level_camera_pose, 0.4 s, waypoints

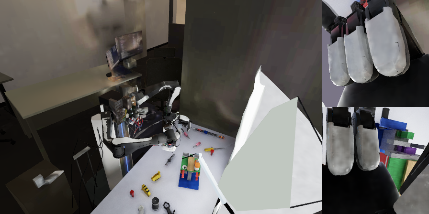R 100 837 980, 66 16 73, 32 -94 -8, 90, tips 29 131 76, 31 15 84, 22 77 10, 38 76 -3, 52 74 -17. L 217 1058 1300, 33 64 -69, 90 -1 43, 32, tips 32 -97 75, 33 -39 77, 21 -71 12, 36 -70 -1, 51 -70 -13. Camera 1092, 0 53 85, 100 0 0
R525709495566516573532406492090t500500500i500500500m500500500r500500500l500500500 L554764575533564431590499543032t500500500i500500500m500500500r500500500l500500500

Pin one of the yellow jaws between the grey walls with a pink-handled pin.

R525709495566516573532406492094t500499500 L555770574534564431590499543037t500501500i500499500
